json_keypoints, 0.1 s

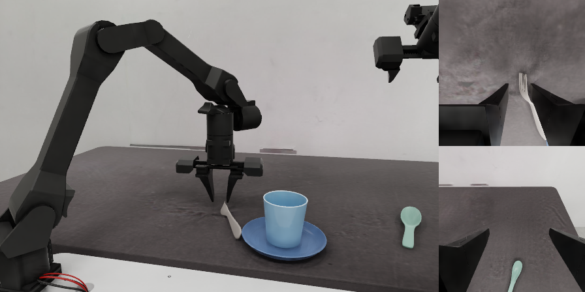R 358 -310 295, 78 0 -63, 0 -100 0, 86. L 296 77 33, 0 -1 -100, 4 -100 1, 30. Camera -333 -52 289, 96 20 -21, 20 -98 0
{"right": {"points": [264.8, -310.2, 369.8, 358.5, -257.5, 294.6, 358.1, -363.5, 294.6]}, "left": {"points": [295.5, 77.7, 152.6, 296.9, 52.1, 32.8, 294.7, 101.7, 32.4]}}

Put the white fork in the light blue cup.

{"right": {"points": [264.7, -310.2, 369.8, 358.5, -257.5, 294.7, 358.1, -363.5, 294.6]}, "left": {"points": [292.6, 76.3, 141.0, 293.7, 51.8, 21.1, 291.4, 99.5, 20.9]}}
